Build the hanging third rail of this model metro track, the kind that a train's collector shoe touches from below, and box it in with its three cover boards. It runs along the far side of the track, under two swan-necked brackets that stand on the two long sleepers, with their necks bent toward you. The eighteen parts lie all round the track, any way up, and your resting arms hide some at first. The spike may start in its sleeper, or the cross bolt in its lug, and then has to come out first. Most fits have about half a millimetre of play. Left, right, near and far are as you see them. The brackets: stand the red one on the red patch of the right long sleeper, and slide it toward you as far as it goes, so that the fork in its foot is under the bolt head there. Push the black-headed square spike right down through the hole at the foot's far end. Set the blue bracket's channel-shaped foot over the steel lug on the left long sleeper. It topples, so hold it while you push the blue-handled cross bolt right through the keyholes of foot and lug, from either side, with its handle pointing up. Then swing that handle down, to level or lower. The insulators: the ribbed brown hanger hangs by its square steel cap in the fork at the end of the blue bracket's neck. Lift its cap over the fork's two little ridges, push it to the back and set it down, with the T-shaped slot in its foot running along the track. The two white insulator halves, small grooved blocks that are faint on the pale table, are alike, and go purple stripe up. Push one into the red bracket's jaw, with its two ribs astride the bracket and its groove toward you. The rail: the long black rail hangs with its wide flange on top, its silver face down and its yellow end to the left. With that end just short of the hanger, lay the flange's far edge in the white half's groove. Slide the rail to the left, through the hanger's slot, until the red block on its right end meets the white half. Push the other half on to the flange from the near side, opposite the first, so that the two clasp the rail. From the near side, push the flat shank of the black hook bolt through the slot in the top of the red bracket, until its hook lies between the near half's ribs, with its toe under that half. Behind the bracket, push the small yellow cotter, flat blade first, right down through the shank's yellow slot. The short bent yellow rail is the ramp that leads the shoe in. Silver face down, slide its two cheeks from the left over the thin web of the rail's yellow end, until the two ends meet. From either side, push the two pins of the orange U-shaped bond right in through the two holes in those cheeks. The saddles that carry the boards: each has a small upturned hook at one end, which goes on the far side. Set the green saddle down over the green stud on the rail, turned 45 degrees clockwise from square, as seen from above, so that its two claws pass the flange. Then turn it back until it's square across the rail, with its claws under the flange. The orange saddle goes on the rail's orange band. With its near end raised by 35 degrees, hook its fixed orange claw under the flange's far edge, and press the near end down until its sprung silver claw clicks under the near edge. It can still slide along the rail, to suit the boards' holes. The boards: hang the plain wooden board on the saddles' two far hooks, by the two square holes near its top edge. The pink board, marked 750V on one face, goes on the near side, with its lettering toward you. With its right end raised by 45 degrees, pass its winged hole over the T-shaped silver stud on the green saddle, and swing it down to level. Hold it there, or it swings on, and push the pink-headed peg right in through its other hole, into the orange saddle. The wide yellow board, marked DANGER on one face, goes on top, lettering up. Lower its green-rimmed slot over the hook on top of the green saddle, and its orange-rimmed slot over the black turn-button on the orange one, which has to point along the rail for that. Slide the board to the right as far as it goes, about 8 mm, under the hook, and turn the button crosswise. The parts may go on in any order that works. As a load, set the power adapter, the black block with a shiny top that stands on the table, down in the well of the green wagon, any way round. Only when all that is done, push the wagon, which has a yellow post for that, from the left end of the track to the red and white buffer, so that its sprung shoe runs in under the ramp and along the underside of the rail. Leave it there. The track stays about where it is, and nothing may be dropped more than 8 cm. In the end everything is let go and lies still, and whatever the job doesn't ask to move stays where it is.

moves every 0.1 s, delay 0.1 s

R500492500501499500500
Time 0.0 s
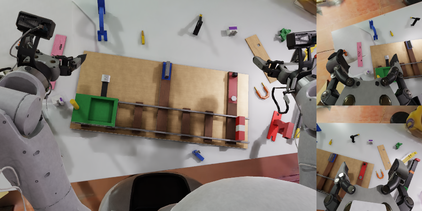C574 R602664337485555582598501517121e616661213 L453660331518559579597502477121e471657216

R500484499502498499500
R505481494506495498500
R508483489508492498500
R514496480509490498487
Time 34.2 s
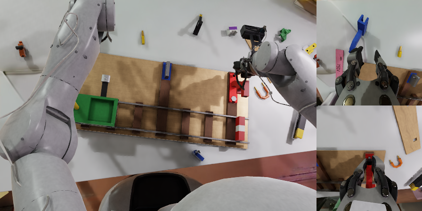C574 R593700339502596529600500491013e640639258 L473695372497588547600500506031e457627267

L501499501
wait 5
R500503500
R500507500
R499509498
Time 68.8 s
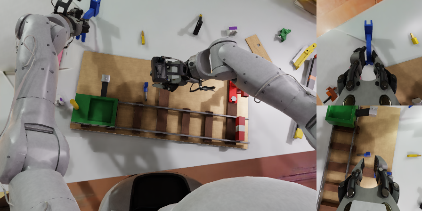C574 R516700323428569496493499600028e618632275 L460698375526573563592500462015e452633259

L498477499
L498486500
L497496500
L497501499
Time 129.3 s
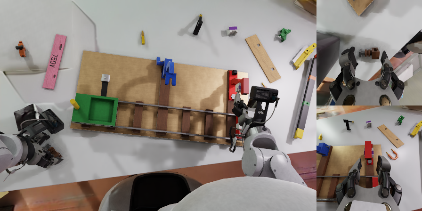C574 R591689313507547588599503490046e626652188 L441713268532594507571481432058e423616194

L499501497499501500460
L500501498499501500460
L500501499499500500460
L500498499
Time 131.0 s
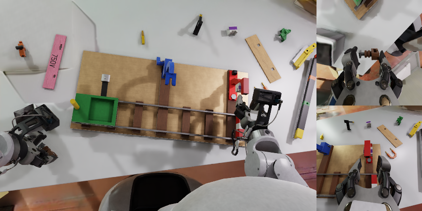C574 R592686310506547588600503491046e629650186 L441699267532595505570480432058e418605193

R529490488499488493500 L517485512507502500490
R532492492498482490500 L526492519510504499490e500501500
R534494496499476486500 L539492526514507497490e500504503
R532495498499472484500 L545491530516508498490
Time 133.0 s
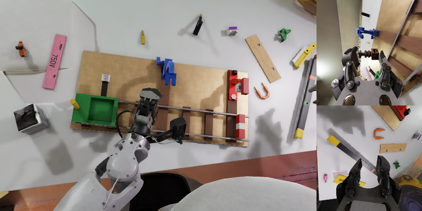C574 R649688313460591508451471582042e673587240 L518685307532533589511592462058e442642200

R523513514497470483500 L524504496524504509490e515513515
R523514513496470483500 L522501495520505506490e508509520
R518515511496474486500 L515498504515504505490
R515515510497478488500 L512501509509503502490
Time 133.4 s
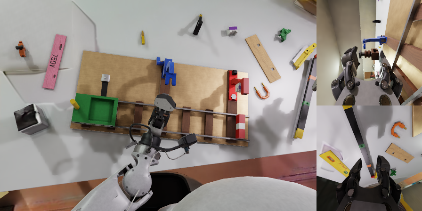C574 R659693318482598492416489553042e663583260 L527686305534505594499600495058e449647204

R511517505498485492500 L506499517505502500490
R507518503498491495500 L504500521e498502528
R505516500498496497500e488507513 L502498519e494499529
R502512499 L503497514
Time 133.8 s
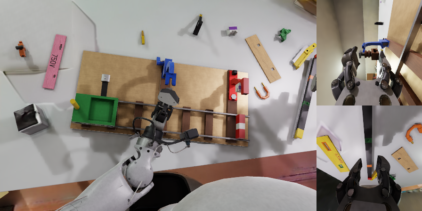C574 R663700320494599487407499536042e657586268 L529686312536500593498600501058e451649211

R501506499 L502498506
R499502500 L502498502
L502499501
L502499501
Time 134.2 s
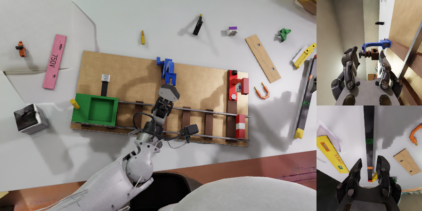C574 R664701320494599486407500536042e655587270 L530686314536500593498600501058e450649215

L502499501
L502498501
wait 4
L501500500
L502500499
hold
Le497499506
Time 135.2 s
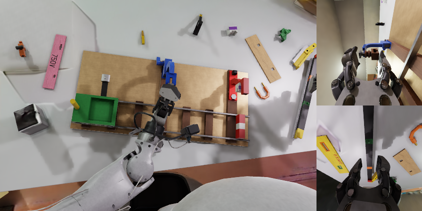C574 R664701320494599486407500536042e655587270 L530686314536500593498600501058e450649215

Le497498506
hold
L498501500
hold
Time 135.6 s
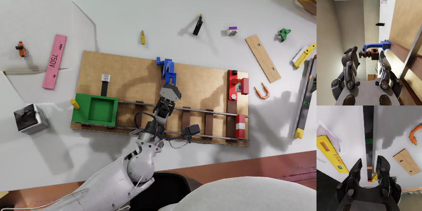C574 R664701320494599486407500536042e655587270 L531686314536499593498600501058e450649216

hold
hold
hold
hold
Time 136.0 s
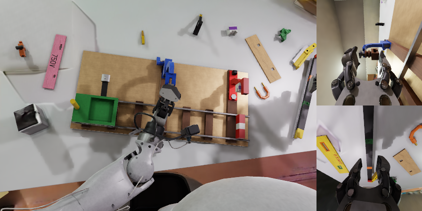C574 R664701320494599486407500536042e655587270 L531686314536500593498600501058e450649216

L499500501
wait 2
Le498499506
L500500502e497498509
L501500504
L500500505
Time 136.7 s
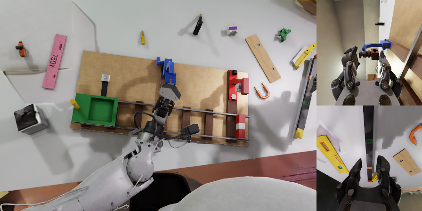C574 R664701320494599486407500536042e655587270 L530686315536500593498600501058e449648219

L500500504
L502499502e498498509
L502499501e498498509
hold
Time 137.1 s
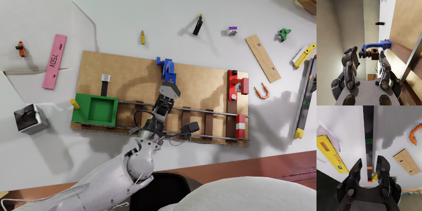C574 R664701320494599486407500536042e655587270 L530686316536500593498600501058e449648220

hold
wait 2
L500500504
L500500507
L501499508500499501490
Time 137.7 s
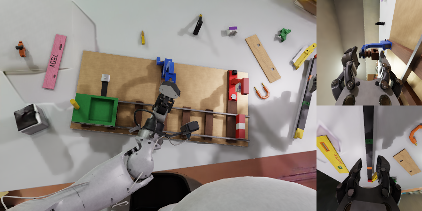C574 R664701320494599486407500536042e655587270 L530686317536500593498600501058e449648222

L502499508
L502499506e500498513
L501499506e499497515
L502499506
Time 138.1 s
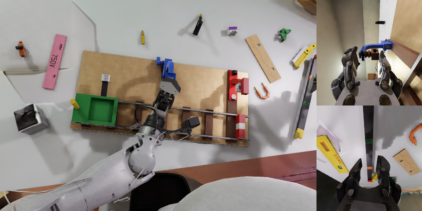C574 R664701320494599486407500536042e655587270 L531686319535500594497600501058e449648225

L501499505
L501501502
L502503500
L502502500e501499507
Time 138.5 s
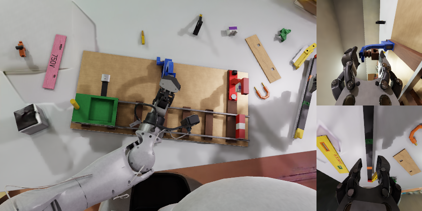C574 R664701320494599486407500536042e655587270 L530686321535500594497600501058e449648227

Le500499507
hold
hold
hold
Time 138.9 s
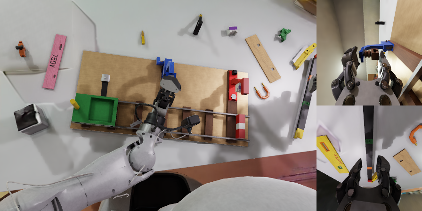C574 R664701320494599486407500536042e655587270 L531687321535500594497600501058e449647228

L500500500501500500514
L500500500501500500514
L501500500500500500512
hold
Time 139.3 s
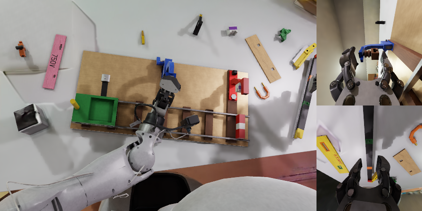C574 R664701320494599486407500536042e655587270 L531687321535500594497600502070e449647228

hold
hold
hold
L499500497
L498500494
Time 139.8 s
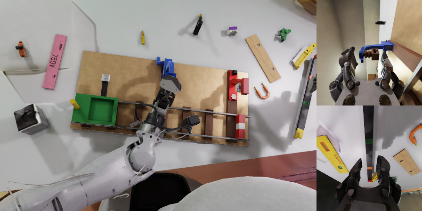C574 R664701320494599486407500536042e655587270 L531686321535499594497600502071e449647228

L495501488
L494503485
L496503488
L496502490e494495504
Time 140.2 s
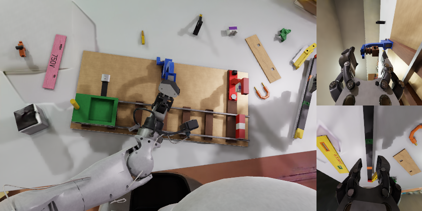C574 R664701320494599486407500536042e655587270 L530686317535499594497600502071e448647226

L496501491e493495505
L497501492
L497500493
L496501493
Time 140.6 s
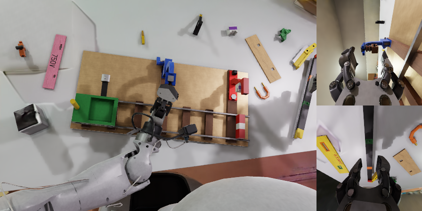C574 R664701320494599486407500536042e655587270 L528686313535499594497600502071e445645227

L497502492
L497502492e496496504
L498502494e497497505
hold
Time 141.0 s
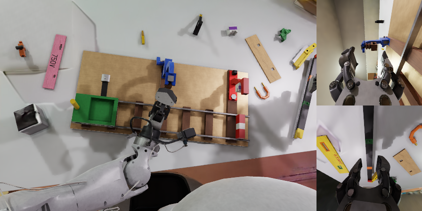C574 R664701320494599486407500536042e655588270 L527687311535499594497600502071e444644227

hold
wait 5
R500509498
R500517497
R499520497
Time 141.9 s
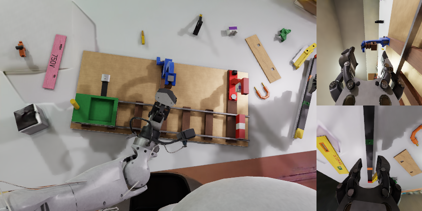C574 R664705319495599486407500536042e654589270 L527687311535499594497600502071e444644227

R498518498
R498515498
R498513499e491506507
R498509500e491503507
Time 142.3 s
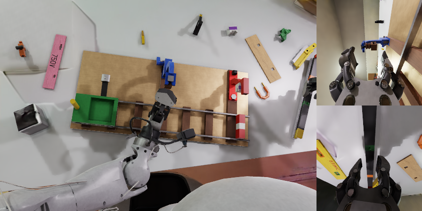C574 R663711319493599486407499537042e653593272 L527687311535499594497600502071e444644227

R502505499
R501502500500500499460
R501501500500500500460
R500500500500500500473
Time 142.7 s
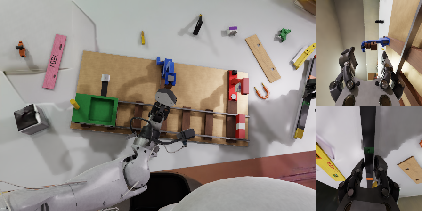C574 R663712319494599486407500536026e651594273 L527687311535499594497600502071e444644227

R500500500500500500477
R500500500500500500477
R500500500500500500477
R500497500
R500494500
R501488501
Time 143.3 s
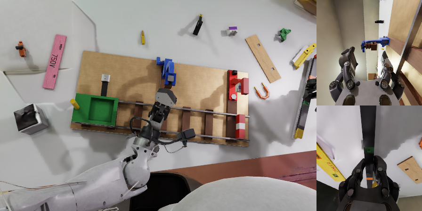C574 R663712318494599486407500536024e651593273 L527687311535499594497600502071e444644227

R502484500
R502478501e501479499
R501475501e501477498
R501483502
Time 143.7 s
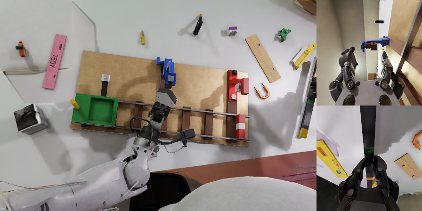C574 R663705318494599485407500536024e652588272 L527687311535499594497600502071e444644227

R500493502
R502499499
hold
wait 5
R499493499 L498500494497500501500
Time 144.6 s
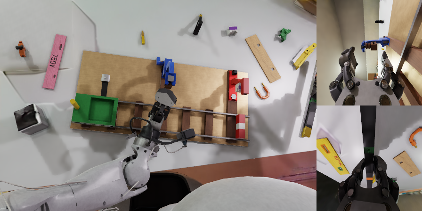C574 R663702318494599486407500536024e653584271 L527687311535499594497600502071e443643227

R499485498 L495500489494499502500
R496482493500505500490 L495502487486500501500
R494482489501508500490 L497503488480501501500
R491486484501513501490 L498498490475503496500
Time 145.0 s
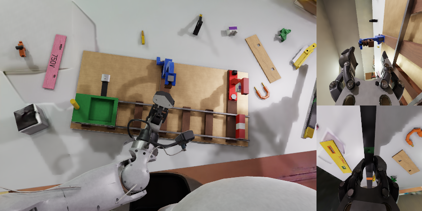C574 R662697316495599485408501540024e655580269 L525688307534515593494599486071e438640226

R489488481501518501490 L497495492472504491500
R487492477501523502490 L495492497474506486500
R486494476501526502490 L494491500477507482500
R485496476501528502490 L490492506480507479500
